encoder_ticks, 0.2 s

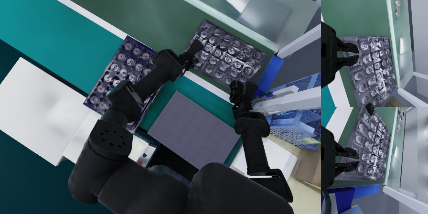R joints -28 -10 44 -53 -34 15 -11, 583 -72 21, 72 23 -65, 30 -95 0, 9. L joints -27 19 -28 -63 29 38 2, 581 199 23, 61 -16 -78, -24 -97 1, 7. Camera 139 158 1024, 10 6 -99, 53 -85 0
1726,1935,2546,1445,1666,2224,1928,9,1742,2262,1726,1329,2372,2476,2069,7

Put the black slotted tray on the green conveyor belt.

1723,1935,2546,1442,1662,2234,1927,24,1744,2264,1726,1325,2373,2478,2070,22
